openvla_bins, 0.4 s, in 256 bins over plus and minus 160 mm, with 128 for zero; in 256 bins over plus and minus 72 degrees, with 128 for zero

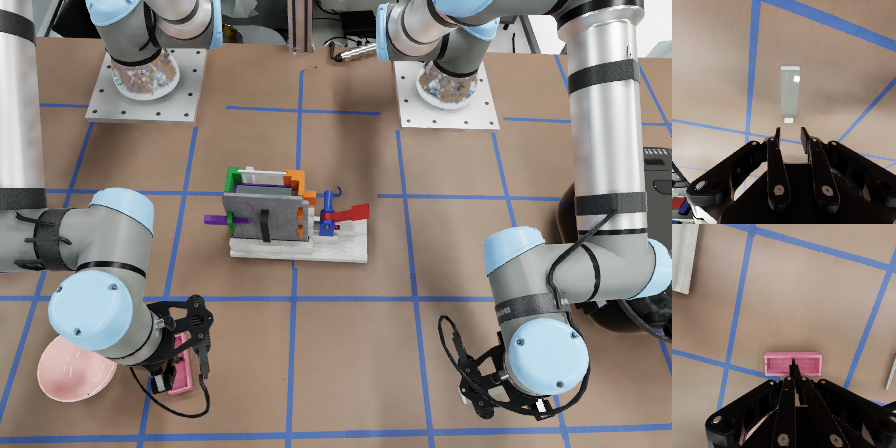R -279 231 737, -6 47 88, 28 85 -44, 4. L 311 258 740, 27 37 89, -27 -86 44, 35. Camera 823, 7 -47 -88

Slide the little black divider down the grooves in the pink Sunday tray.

128 130 131 128 128 128 1 128 128 128 128 128 128 103
